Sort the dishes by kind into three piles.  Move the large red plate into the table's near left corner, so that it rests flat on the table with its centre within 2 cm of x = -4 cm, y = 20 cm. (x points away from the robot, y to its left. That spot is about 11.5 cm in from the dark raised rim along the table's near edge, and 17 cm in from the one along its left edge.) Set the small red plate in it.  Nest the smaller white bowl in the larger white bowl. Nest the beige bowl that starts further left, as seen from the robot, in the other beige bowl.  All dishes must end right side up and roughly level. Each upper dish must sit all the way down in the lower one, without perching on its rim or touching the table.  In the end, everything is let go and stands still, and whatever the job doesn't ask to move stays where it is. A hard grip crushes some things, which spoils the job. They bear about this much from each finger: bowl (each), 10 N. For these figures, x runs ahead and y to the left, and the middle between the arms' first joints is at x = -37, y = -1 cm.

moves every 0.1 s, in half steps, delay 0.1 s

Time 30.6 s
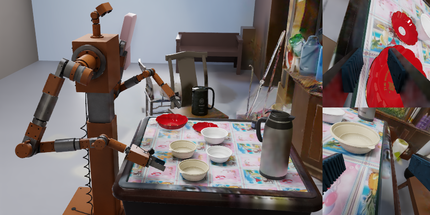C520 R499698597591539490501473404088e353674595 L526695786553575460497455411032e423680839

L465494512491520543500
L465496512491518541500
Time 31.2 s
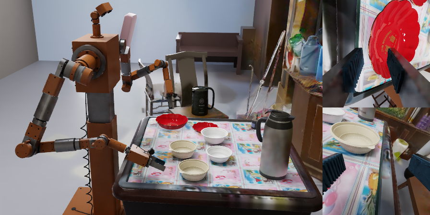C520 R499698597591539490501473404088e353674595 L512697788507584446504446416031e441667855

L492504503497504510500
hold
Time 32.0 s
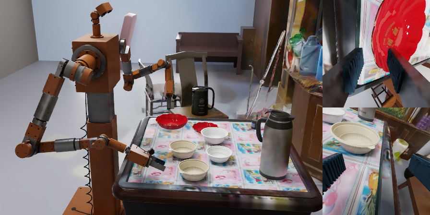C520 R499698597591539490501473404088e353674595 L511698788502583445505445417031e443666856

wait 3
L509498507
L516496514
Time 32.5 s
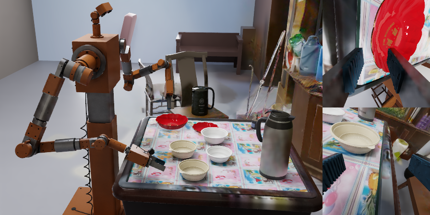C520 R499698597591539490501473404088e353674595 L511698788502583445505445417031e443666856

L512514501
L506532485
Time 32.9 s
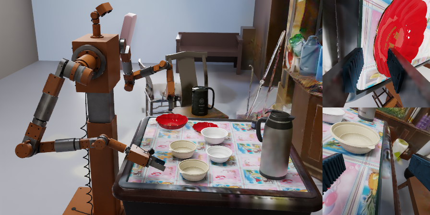C520 R499698597591539490501473404088e353674595 L514702788503583445505445417031e444668854

L500524484
L500520486
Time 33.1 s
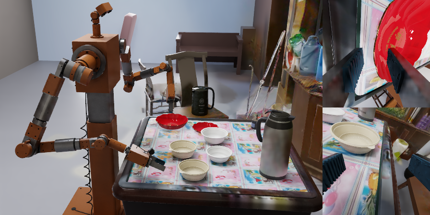C520 R499698597591539490501473404088e353674595 L514705786503583445505445417031e443669853

L499514490
L499510492
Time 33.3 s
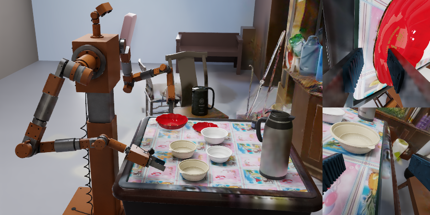C520 R499698597591539490501473404088e353674595 L514706785503583445505445417031e443670852

L500506496
hold
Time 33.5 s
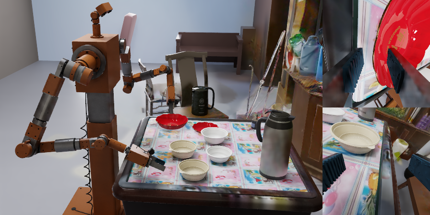C520 R499698597591539490501473404088e353674595 L514707784503583445505445417031e443670852

hold
hold
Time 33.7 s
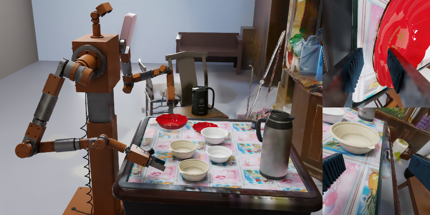C520 R499698597591539490501473404088e353674595 L514707784503583445505445417031e443670852

L502500500500500500469
L500500500500500500469
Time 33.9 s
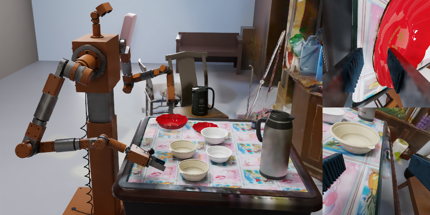C520 R499698597591539490501473404088e353674595 L514707784503583445505445417022e443670852

L500500500500500500479
L500500500500500500491
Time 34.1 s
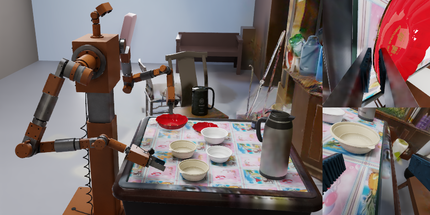C520 R499698597591539490501473404088e353674595 L514707784503583445504445417003e443670852

hold
hold
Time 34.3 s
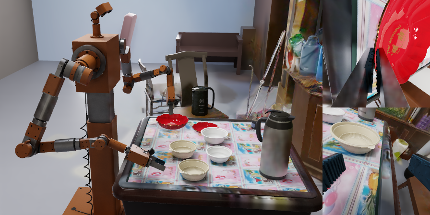C520 R499698597591539490501473404088e353674595 L514707784503583445504445417003e443670852

hold
L493486493
L484472484
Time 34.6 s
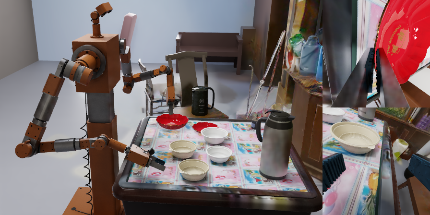C520 R499698597591539490501473404088e353674595 L514706784503584445506445417003e443670852

L472476471
L463484462
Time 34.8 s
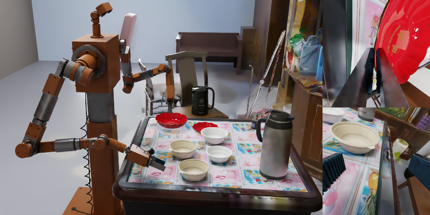C520 R499698597591539490501473404088e353674595 L511703781503584445505445416003e442671851

L461494462
L464502466
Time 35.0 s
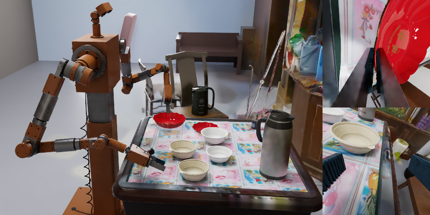C520 R499698597591539490501473404088e353674595 L507703777503584445505445417003e441672850

L470508469
L475512473
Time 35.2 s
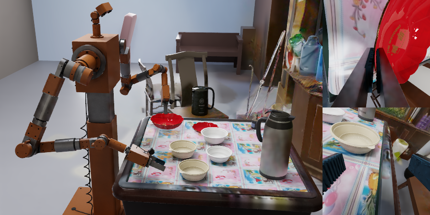C520 R499698597591539490501473404088e353674595 L504704774503584445505445417003e439674848

L480514482
L484516488
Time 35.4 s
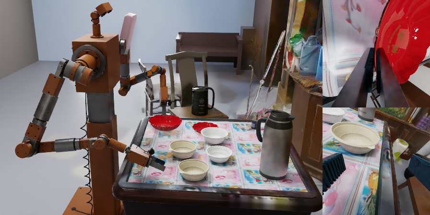C520 R499698597591539490501473404088e353674595 L502705772503584445505445417003e437675847

L493514493
L495512495
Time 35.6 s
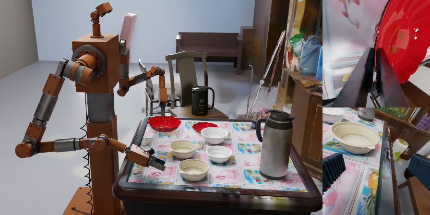C520 R499698597591539490501473404088e353674595 L501706771503583445505445417003e436675846

L498506498500502498528
L500504500500502498528
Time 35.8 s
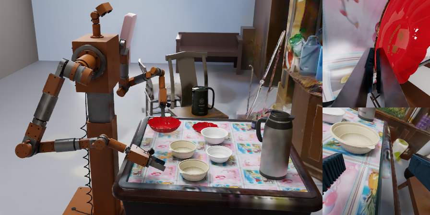C520 R499698597591539490501473404088e353674595 L501707771503583445505445417010e435676846

L500502500500500500520
L500500500500500500508
